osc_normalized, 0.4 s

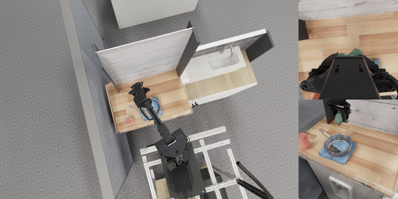R 351 97 83, 15 -2 -99, -6 -100 1, 36. Camera 164 95 988, 15 -4 -99, -23 -97 0

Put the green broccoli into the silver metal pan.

[-0.290, -0.141, -0.012, 0.000, 0.000, 0.000, 0.41]
